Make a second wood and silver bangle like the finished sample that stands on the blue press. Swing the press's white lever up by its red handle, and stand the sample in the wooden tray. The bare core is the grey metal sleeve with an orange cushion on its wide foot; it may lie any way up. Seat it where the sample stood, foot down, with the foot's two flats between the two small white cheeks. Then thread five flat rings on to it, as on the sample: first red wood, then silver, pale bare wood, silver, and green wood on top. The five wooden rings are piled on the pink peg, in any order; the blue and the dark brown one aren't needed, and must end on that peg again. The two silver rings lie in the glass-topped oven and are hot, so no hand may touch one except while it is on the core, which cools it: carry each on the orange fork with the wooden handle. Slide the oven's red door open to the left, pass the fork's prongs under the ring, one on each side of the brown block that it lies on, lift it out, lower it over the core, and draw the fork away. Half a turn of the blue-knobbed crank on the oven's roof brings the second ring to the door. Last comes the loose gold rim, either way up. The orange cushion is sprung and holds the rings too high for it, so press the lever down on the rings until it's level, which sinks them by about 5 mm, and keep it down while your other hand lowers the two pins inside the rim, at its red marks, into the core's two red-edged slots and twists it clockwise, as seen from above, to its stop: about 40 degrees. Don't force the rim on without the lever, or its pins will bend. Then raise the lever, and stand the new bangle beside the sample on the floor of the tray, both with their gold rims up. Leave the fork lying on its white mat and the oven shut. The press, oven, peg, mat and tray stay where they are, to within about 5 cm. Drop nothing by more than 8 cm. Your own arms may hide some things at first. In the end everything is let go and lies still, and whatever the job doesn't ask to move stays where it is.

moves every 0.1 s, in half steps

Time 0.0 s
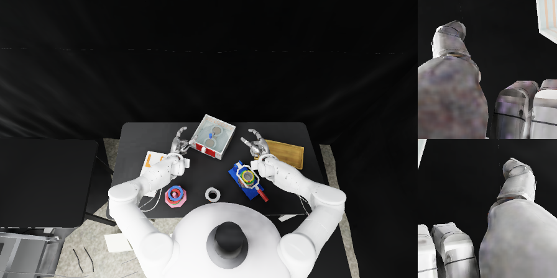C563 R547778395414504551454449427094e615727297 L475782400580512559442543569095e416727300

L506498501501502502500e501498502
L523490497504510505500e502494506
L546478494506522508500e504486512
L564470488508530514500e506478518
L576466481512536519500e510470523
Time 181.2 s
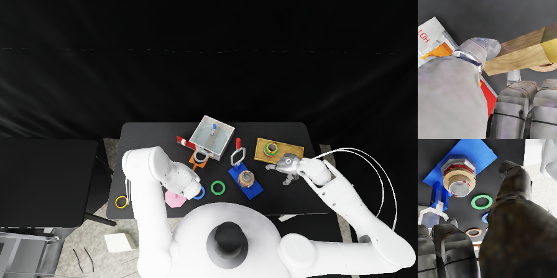C563 R581763338500600501566501425085e638701255 L472791343530595506412525541018e452667315

L494476492e517470486
L497474492
L497474492
L494474492
L496486495
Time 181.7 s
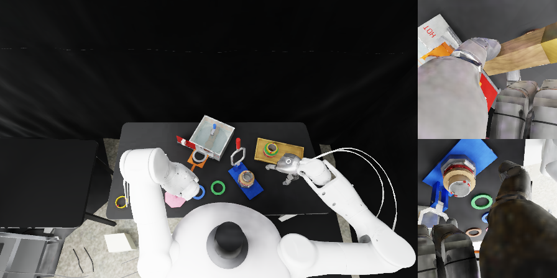C563 R581763338500600501566501425085e638701255 L471785341530595507412525541018e453661312

hold
hold
hold
L503500500501504502500e500500500
L511500504502514499500e503500500
L522498506503524498500e503500500
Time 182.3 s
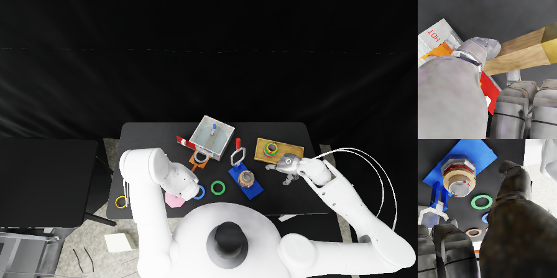C563 R581763338500600501566501425085e638701255 L472785341531595505416525548018e453660311

L532498508504534499500e504500499
L539498505502542499500e506500501
L540498499502548499500e507498499
L539500495503552500500e507498499
L538500490501552502500e506500501
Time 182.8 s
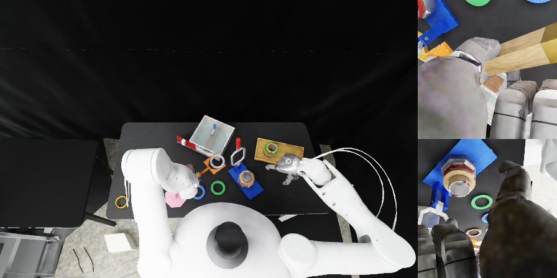C563 R581763338500600501566501425085e638701255 L483784341531595493444524580018e455660311

L533500487500548503500e506498501
L526502485500544503500e507498499
L519502485501538504500e506500501
L514502489501528504500e503500500
L508500494501516502500e503500500
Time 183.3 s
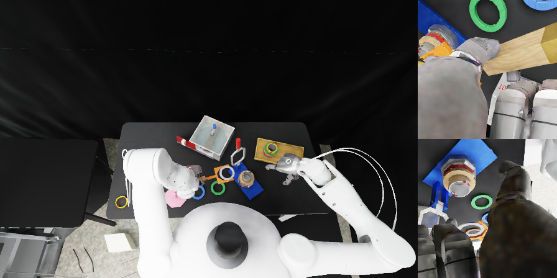C563 R581763338500600501566501425085e638701255 L489785338525595483473523594018e456660311

L503500498500506500500e502500499
hold
hold
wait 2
L517506502500506500500e501510507
L560522509497514500500e499536521
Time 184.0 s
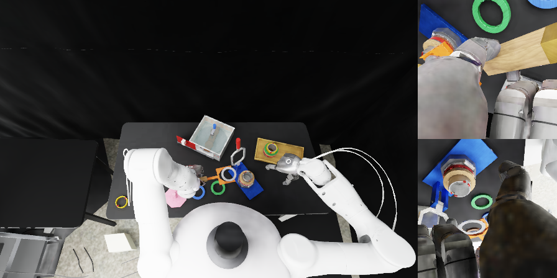C563 R581763338500600501566501425085e638701255 L493786339524595482478523595018e456662313

L600534518496520501500e499562534
L615530527500518500500e498576537
L602520530502512499500e498572530
L562512520502506499500e499548518
L521506507e499520506
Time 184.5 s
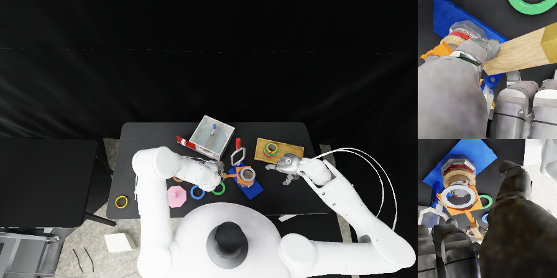C563 R581763338500600501566501425085e638701255 L516791345522596480490523597018e456677320

hold
hold
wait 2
L502504499
L502510496
L502512496
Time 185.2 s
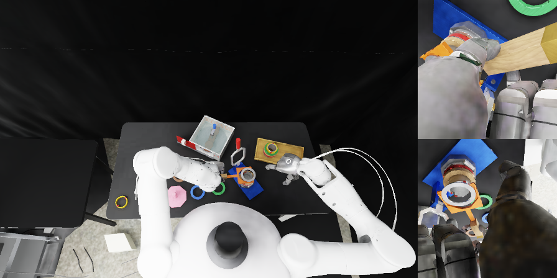C563 R581763338500600501566501425085e638701255 L516793345522595480490523597018e456678320

L502512496500500503500e526496500
L500510497e527494499
L503508500
L500508500
L500510497
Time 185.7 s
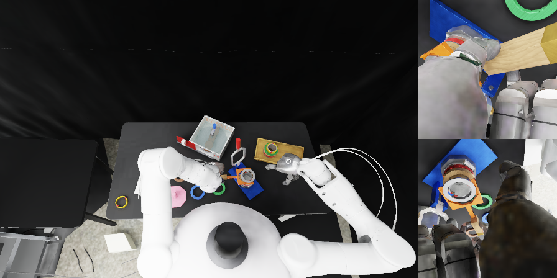C563 R581763338500600501566501425085e638701255 L516795344520596479489523597018e460679320

L500510500
L500510500
L500512500
L502516499
L502516499
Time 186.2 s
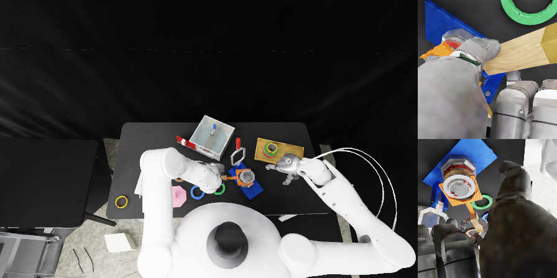C563 R581763338500600501566501425085e638701255 L516799344520596479489523597018e461682321

L500516500
L489510499
L478502497
L482500499
L482500499
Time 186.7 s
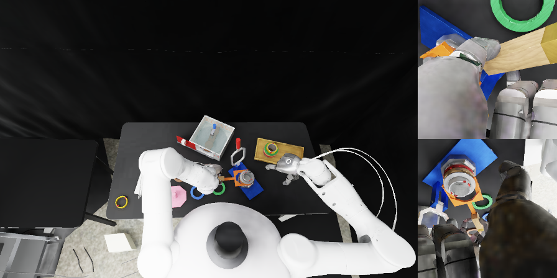C563 R581763338500600501566501425085e638701255 L512801344520596479489523597018e459683321

L476500498
L480498500
L480498500
L476500498
L482500499
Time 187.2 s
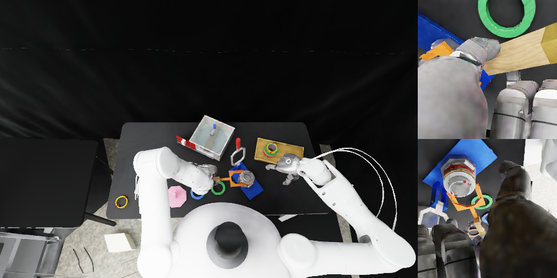C563 R581763338500600501566501425085e638701255 L506801343520596479489523597018e455681321

L484498499
L482498499
L480498500
L484488499
L487478500
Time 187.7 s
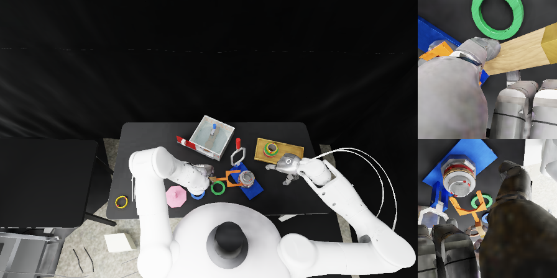C563 R581763338500600501566501425085e638701255 L502799343520596479489523597018e452679320

L487478500
L490476500
L493474501
L493474501e501470489
L494480499e505476491
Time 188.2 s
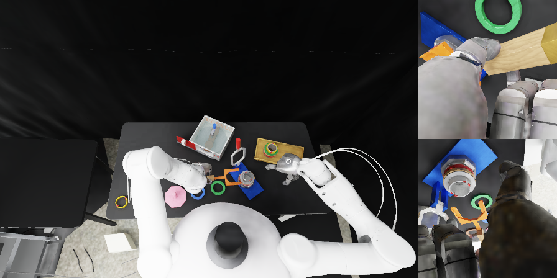C563 R581763338500600501566501425085e638701255 L499792343521596479489523597018e450673317

L498490501
hold
hold
hold
L466526486492492506500e490514503
L404574455479478519500e470542511
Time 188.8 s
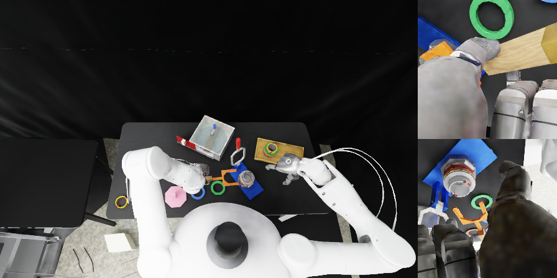C563 R581763338500600501566501425085e638701255 L493796340517595476484527595018e449673317

L394580446479476522500e467546510
L448538469490490510500e485524504
L492506493
hold
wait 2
L486500511502490499500e489502499
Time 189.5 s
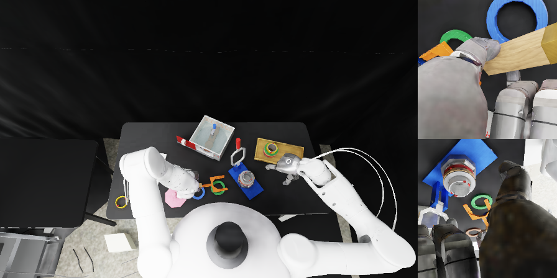C563 R581763338500600501566501425085e638701255 L482804335513595471473532591018e444679318

L445502537505464496500e461504492
L391504565508436494500e430508481
L339506570512416493500e407512468
L299510555514402495500e397518456
L281512528514402499500e400520446
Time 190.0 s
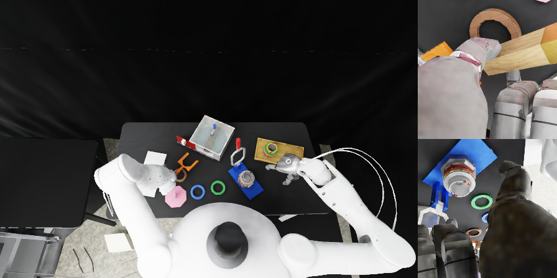C563 R581763338500600501566501425085e638701255 L443805350530595498420526554018e425681311

L291514495514412502500e411522445
L329514473510430503500e433520450
L396510474505458504500e461512470
L463504488501484502500e486506488
L496500498
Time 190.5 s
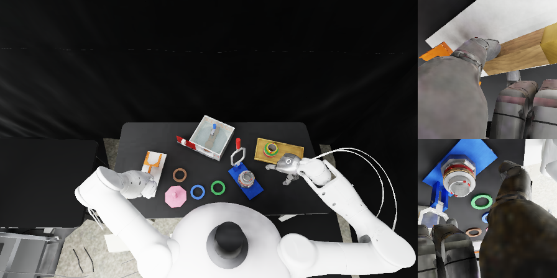C563 R581763338500600501566501425085e638701255 L412808346525596516404522516018e412685302

hold
hold
hold
L500512500
L500524500
L499518498
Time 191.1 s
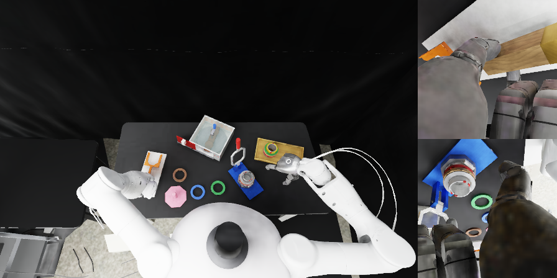C563 R581763338500600501566501425085e638701255 L412810346525596516404522515018e412688303

L500518500
L501524502
L500518497500502500500
L499512498
L498512501
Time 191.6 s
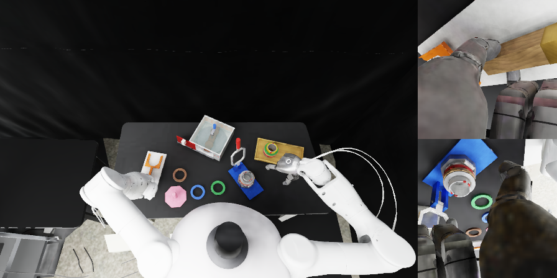C563 R581763338500600501566501425085e638701255 L412815346525596516404522516018e412691304

L500506500502500499510
L502502499502500499510
hold
hold
hold
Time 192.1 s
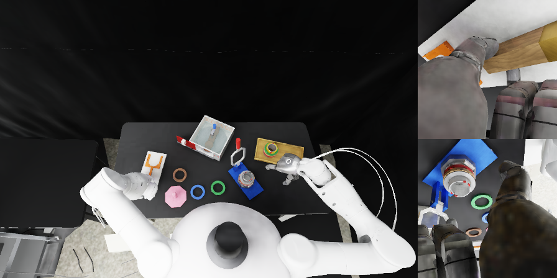C563 R581763338500600501566501425085e638701255 L412815346525595517404523517022e412692303

hold
L500500500500500500510
L500500500500500500510
L500500500500500500505
hold
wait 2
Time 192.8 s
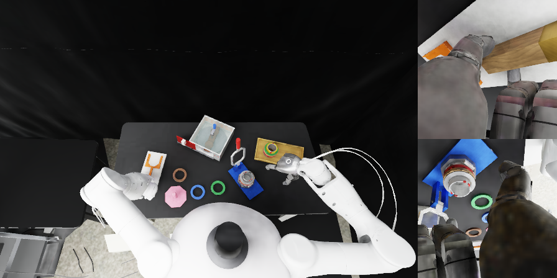C563 R581763338500600501566501425085e638701255 L412815346525595517404523517031e412691303

L500488500500500500516
L500476500500500500516
L498472501500500500507
L500472500e507472499
L500472500e508472501
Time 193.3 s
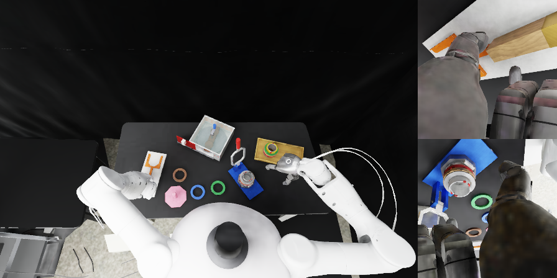C563 R581763338500600501566501425085e638701255 L412809345525595517404523516045e412686303

L501472504
L500476503
L500488500
hold
hold
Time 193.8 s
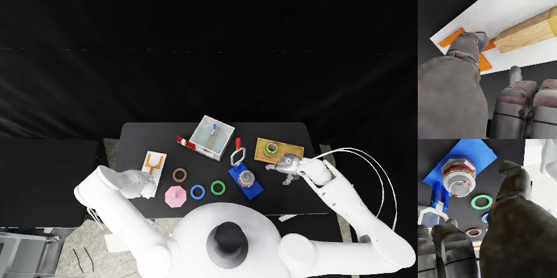C563 R581763338500600501566501425085e638701255 L413806346525595517404523516045e413683302

hold
L500496510501504502500e505498504
L504490540506518505500e511498511
L513480576516538508500e522498518
L529470602520554510500e530498525
L545464617520566512500e538500529
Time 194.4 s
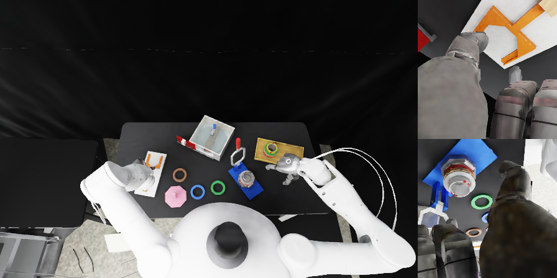C563 R581763338500600501566501425085e638701255 L417800365525595520414512550045e418682306

L566458621521576514500e546502533
L586456613519586518500e553502535
L601460597515590519500e557504534
L609468575509590521500e559508533
L609474555504588525500e559508530
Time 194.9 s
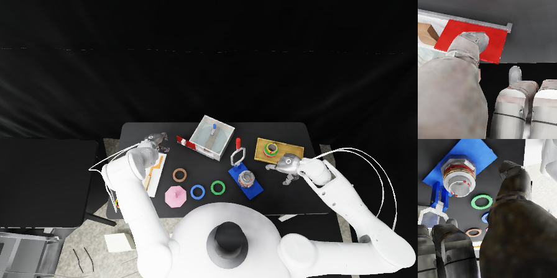C563 R581763338500600501566501425085e638701255 L442789392522597513480492598045e432683315

L599480537500582526500e559510527
L586488522498574527500e556510523
L568492513495564526500e549510518
L552494505494550522500e541508514
L537496502495534516500e530506509
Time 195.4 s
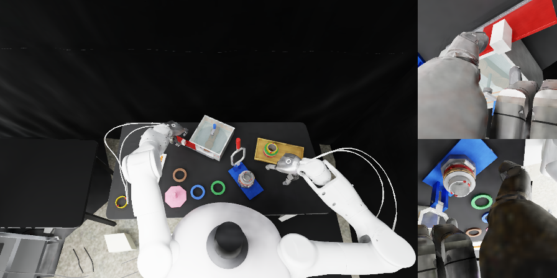C563 R581763338500600501566501425085e638701255 L461786397503600501541498591045e445685320

L520500500497520510500e518504504
L508500501500508503500e507502502
hold
hold
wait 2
L500514497
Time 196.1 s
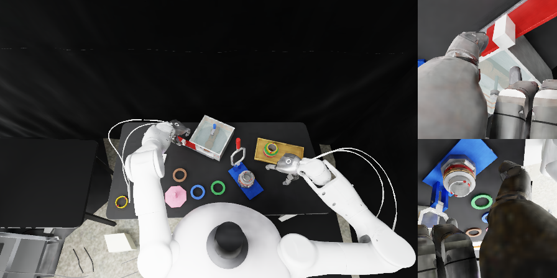C563 R581763338500600501566501425085e638701255 L463786397500600501546499589045e447686321

L499524498
L499528498
L500520500
L500520500
L500526500e487524500
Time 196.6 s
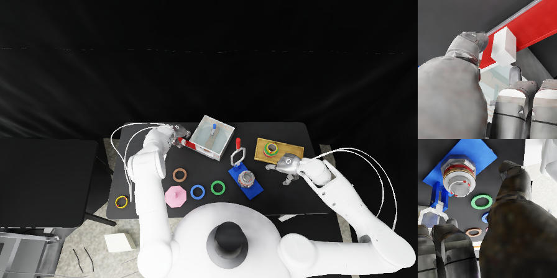C563 R581763338500600501566501425085e638701255 L463793397500600501547499588045e447691322

L500524500e486522498
L496510501500498500482
L498502501500500500482
L498500501500500500494
hold
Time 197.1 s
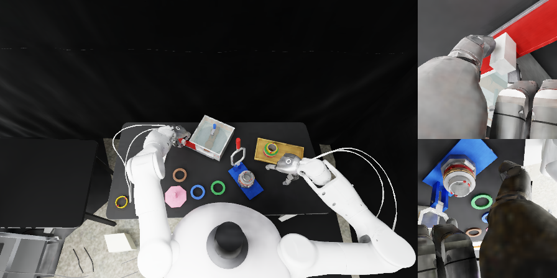C563 R581763338500600501566501425085e638701255 L462795397500600501547499589030e446694322

hold
hold
hold
L500500500500500500483
L500500500500500500483
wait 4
L511500494
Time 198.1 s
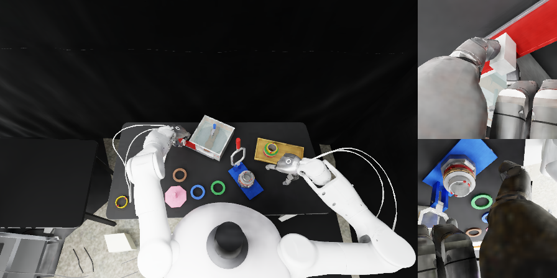C563 R581763338500600501566501425085e638701255 L463795396500600501546499589018e446694322

L521500488
L526500488
L526500488
L525500486
L525500486
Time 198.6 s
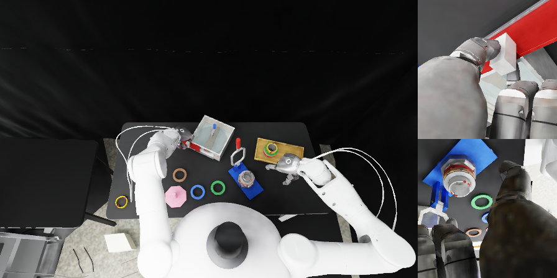C563 R581763338500600501566501425085e638701255 L469795393500600501546499589018e448690322

L525500486
L525500486
L526500488e499492498
L526500488e496492498
L523498487
